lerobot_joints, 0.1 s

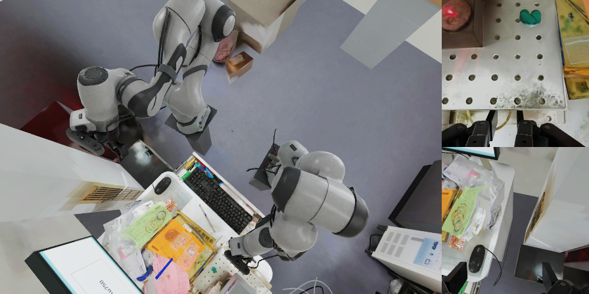R joints -4 -65 -6 -162 -3 127 -10, 349 -358 396, 48 -2 -88, 3 -100 4, 88. L joints -23 13 27 -164 26 205 -15, 449 278 65, 45 -7 -89, -18 -98 -1, 27. Camera 270 86 1169, -21 -13 -97, -53 85 0
{"right_j1.pos": -4.0, "right_j2.pos": -64.7, "right_j3.pos": -5.9, "right_j4.pos": -162.5, "right_j5.pos": -3.2, "right_j6.pos": 126.6, "right_j7.pos": -9.7, "right_grip.pos": 99, "left_j1.pos": -22.8, "left_j2.pos": 13.3, "left_j3.pos": 27.0, "left_j4.pos": -163.9, "left_j5.pos": 26.1, "left_j6.pos": 204.9, "left_j7.pos": -14.6, "left_grip.pos": 30}

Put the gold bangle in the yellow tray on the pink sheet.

{"right_j1.pos": -4.0, "right_j2.pos": -64.7, "right_j3.pos": -5.9, "right_j4.pos": -162.5, "right_j5.pos": -3.2, "right_j6.pos": 126.6, "right_j7.pos": -9.7, "right_grip.pos": 99, "left_j1.pos": -21.7, "left_j2.pos": 14.8, "left_j3.pos": 26.1, "left_j4.pos": -163.2, "left_j5.pos": 27.4, "left_j6.pos": 206.4, "left_j7.pos": -16.0, "left_grip.pos": 30}
